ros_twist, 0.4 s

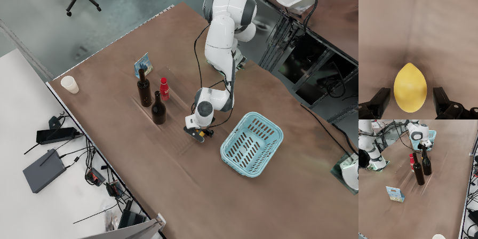R 473 266 28, -7 -1 -100, 21 -98 0, 65. Camera 867 509 1268, -26 -29 -92, -74 67 0

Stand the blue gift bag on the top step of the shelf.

twist: {linear: {x: -0.001, y: -0.004, z: 0.064}, angular: {x: 0.01, y: 0.00, z: 0.00}}
gripper: {position: 0.065}
